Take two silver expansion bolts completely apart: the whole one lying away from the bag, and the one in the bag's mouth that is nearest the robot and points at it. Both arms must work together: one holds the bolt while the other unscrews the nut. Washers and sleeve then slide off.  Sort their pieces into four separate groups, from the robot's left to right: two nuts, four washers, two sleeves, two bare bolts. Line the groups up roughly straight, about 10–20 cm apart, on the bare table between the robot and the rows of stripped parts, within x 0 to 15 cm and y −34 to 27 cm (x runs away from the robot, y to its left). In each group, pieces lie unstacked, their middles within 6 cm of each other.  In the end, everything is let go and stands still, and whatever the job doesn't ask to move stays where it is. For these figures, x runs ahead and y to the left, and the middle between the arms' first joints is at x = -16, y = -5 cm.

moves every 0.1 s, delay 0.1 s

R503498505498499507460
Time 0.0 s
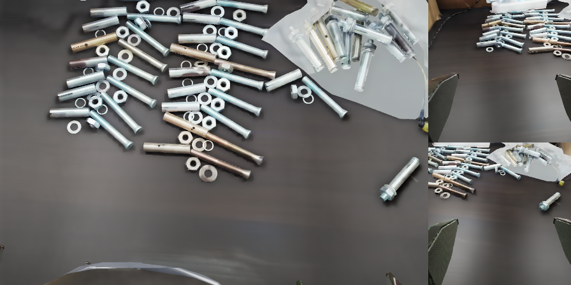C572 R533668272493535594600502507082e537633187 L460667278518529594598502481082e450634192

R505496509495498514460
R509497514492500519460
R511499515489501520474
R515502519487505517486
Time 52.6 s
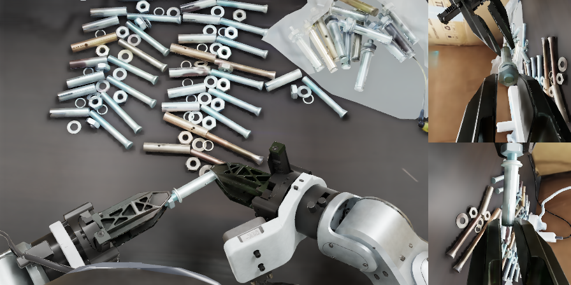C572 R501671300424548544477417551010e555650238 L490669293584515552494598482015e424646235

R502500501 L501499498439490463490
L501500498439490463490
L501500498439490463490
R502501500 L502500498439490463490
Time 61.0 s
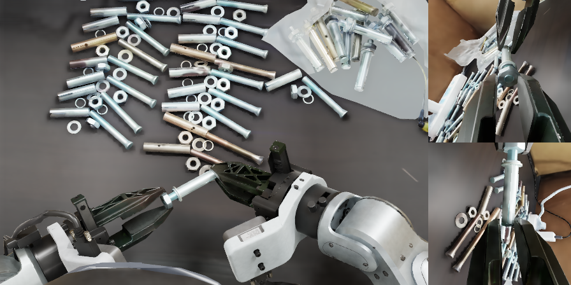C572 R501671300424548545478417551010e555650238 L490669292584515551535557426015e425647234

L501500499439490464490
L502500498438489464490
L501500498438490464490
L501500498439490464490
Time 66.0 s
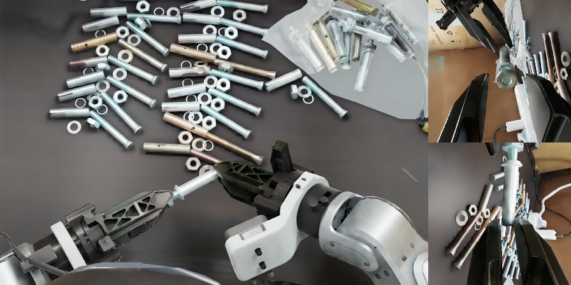C572 R502671301425548545478417551010e555650237 L490669293584515553478597508030e425647235

L502498498535507520490
L502499496513504507482
L502499496498502498487
L499500496486499492493
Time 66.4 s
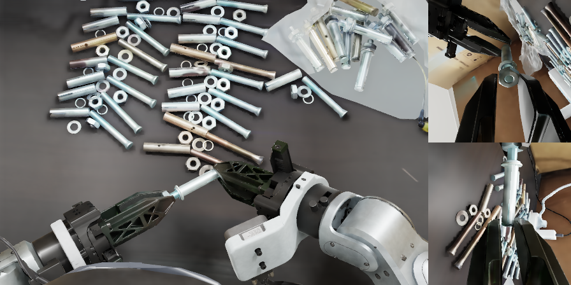C572 R502671301425548545478417551010e555650237 L490668293584514553460582542016e425647234

L496500495481498489493
L497500495466496480494
L498500497452493471490
R502499502 L499500498442492465490
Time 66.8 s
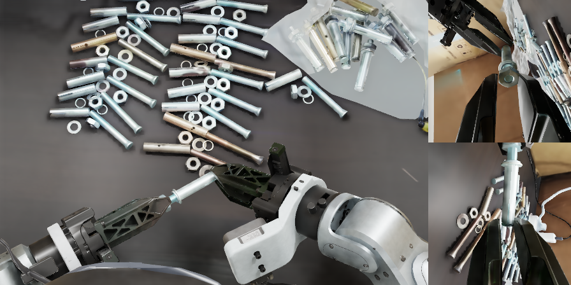C572 R501671300424548544477417551010e555650237 L490669292584515552474595515016e424646234

R502499502 L500499498440491464490
R502499502 L500499499440490464490
R502500502 L501499498440490463490
R502500501 L500498498440490463490
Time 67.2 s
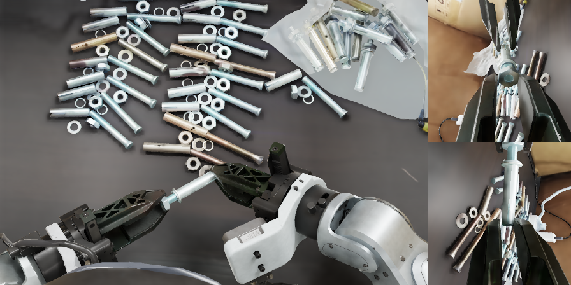C572 R501671300424548544477417551010e555650237 L489669292584516552515585449015e425647234

L500498498440490463490
L500498498440489463490
L501498499440489463490
R502502501 L501499499440490464490
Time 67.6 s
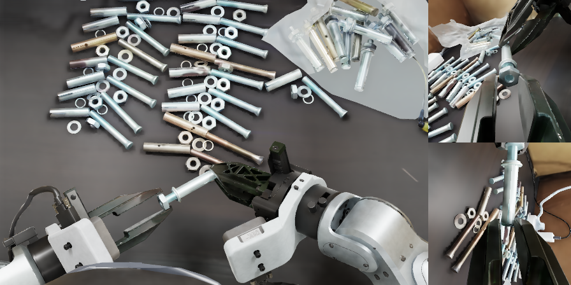C572 R501671300424547545478417551010e555650237 L489669292584515551549519415015e425647232

R502502501 L501499499440490464490
L500499499439490465490
L499498499440490465490
L500498499440490465490
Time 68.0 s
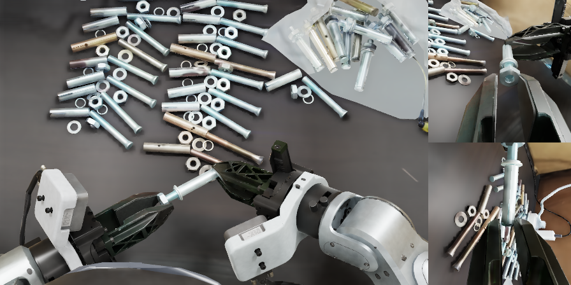C572 R503671301426548546478417552010e555650237 L490669292584515552549440437015e425647232

R495499496 L501497500441490465490
R495499496 L500498501461494477490
R496499497 L499498501481497488490
R497499498 L499500501495499497490
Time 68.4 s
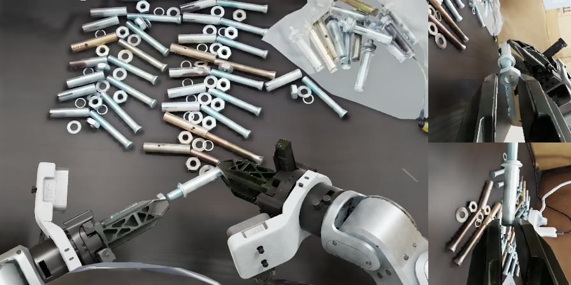C572 R503672301426549546478417552010e556650237 L490668291585514551524404487015e424647233

R497499499 L499501502
R498499499 L499501502
hold
L497500500
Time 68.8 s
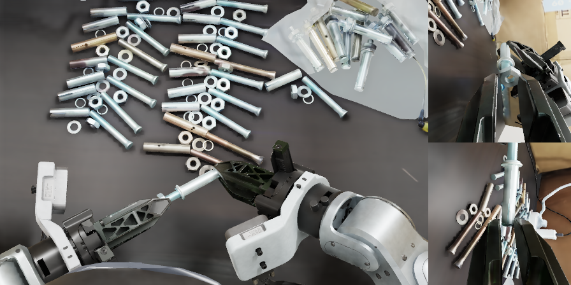C572 R502671301425549545477417551010e556650237 L490668291585514551522403490015e424647233

L495500499
L496499498
L498498499e502502495
Le503503496
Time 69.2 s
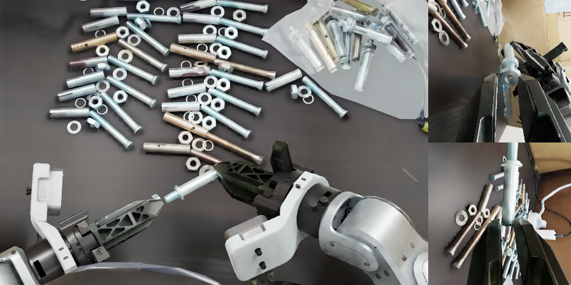C572 R502671301425548545478417551010e555650237 L489669291584515552523403491015e424646232

hold
L500502499
L500502499
hold
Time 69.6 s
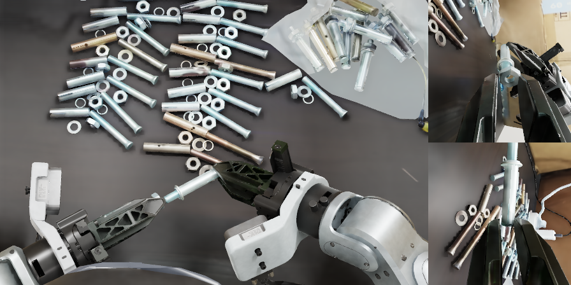C572 R502671301425548545478417551010e555650237 L489668291585514551522403490015e425647232

hold
hold
hold
L493499496507501504490
L485498492513502508490
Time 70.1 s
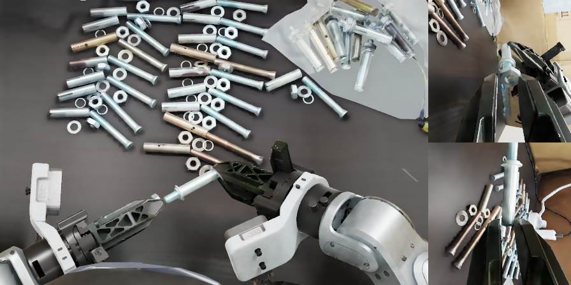C572 R502671301425548545478417551010e555650237 L488669291585515551523403490015e424646231

L479501494516503513490
L477503500515504517490
L476507503513504519490
L475509503512503520490e493488497
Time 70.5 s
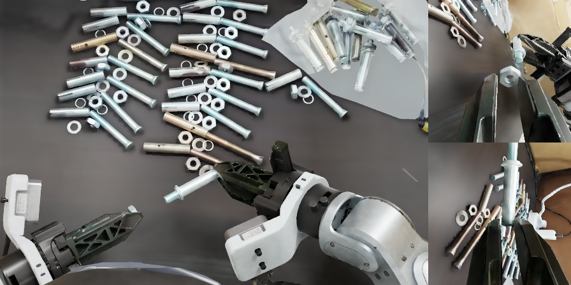C572 R502671301425548545478417551010e555650237 L481671288583522551538411475015e421642229

L475511503511503520490e494490496
L474511504511504521490
L474511504511504521490
L473512504511503521490
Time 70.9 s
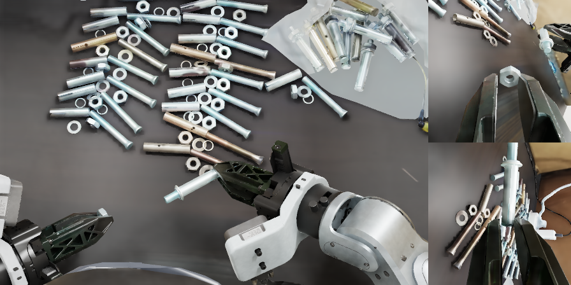C572 R502671301425548545478417551010e555650237 L473675288579536550557426464015e419638228

L472512505512503521490
L472512505512504521490
L472512506512503521490
L471512505511503521490
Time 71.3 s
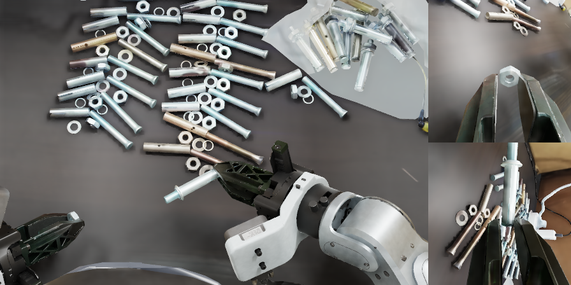C572 R502671301425548545478417551010e555650237 L464680289571548552571447454015e417634227

L471512506511503522490
L472511506511503521490
L480507505508502515490
L483507504507502513490
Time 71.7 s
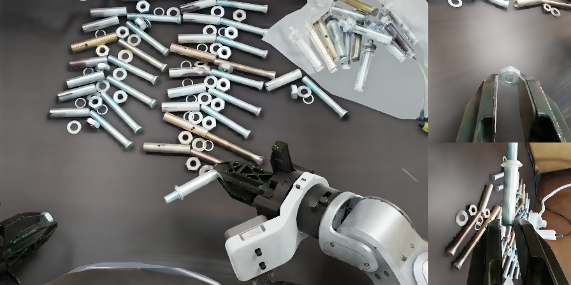C572 R502671301425548545478417551010e555650237 L456684290560558555578469446015e416632227

L484507504506502512490
L485508503506502513490
L487508501505501510490
L492508501504501509490
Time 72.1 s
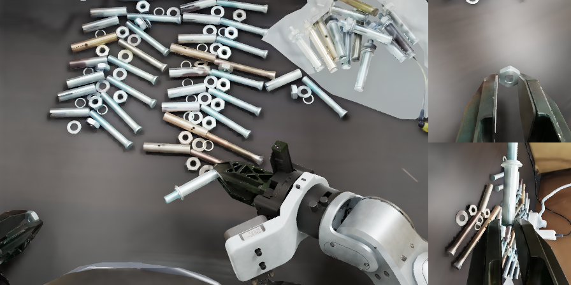C572 R502671301425548545478417551010e555650237 L452686290554561558580484443015e416632226

L494508501504501509490
L496510500504502509490
L497509500505502508490
L498507501504501506490
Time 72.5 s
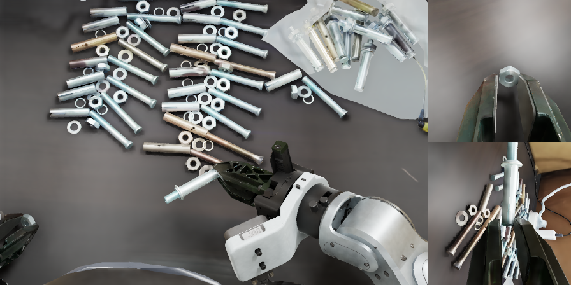C572 R502671301425548545478417551010e555650237 L450689290548564560580494441015e417632226

L498505500502500504490
L498502501
hold
hold
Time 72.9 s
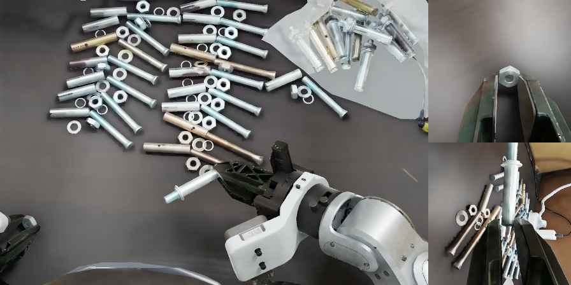C572 R502671301425548545478417551010e555650237 L450690290546564561580499440015e417633226

hold
hold
L499500500500500500514
L500500500500501500509
L500500500500501500506
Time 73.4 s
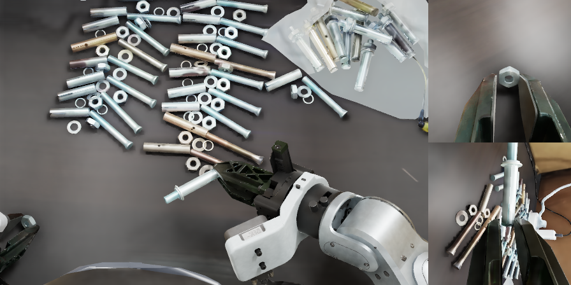C572 R502671301425548545478417551010e555650237 L450690290546564561580499441021e417633226

hold
hold
hold
L504483498501502499500
